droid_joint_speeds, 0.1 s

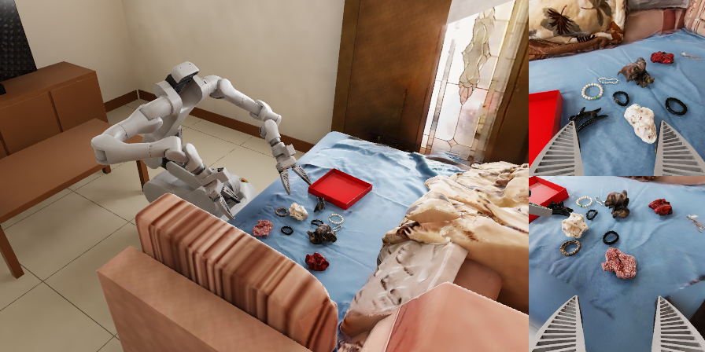R joints -86 -88 35 -135 113 -50 -31, 447 -221 131, 53 25 -81, 41 -91 -1, 109. L joints 27 49 30 -126 -87 53 46, 602 91 122, 73 -28 -63, -37 -93 -1, 118. Camera 1319 -1300 1257, -46 69 -56, 83 55 0

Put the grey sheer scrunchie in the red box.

[2.17, 0.13, -2.66, -0.04, 0.29, -0.11, -0.40, 0.13, -0.33, -0.49, 0.31, 0.51, 0.34, 0.08, -0.09, 0.05]
